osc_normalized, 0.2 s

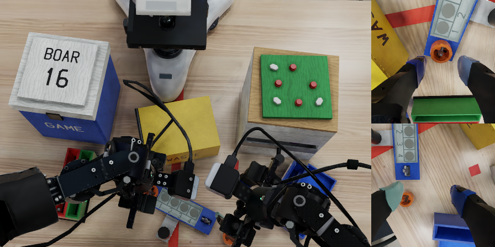R 201 -96 90, 19 43 -88, 91 -42 -1, 57. L 222 48 51, -2 -10 -100, -99 17 0, 37. Camera 58 -25 903, 33 1 -94, 4 -100 0

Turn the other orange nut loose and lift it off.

[-0.001, 0.003, 0.002, 0.003, -0.002, -0.001, -0.15, -0.003, -0.013, -0.044, 0.000, 0.000, 0.000, 0.28]
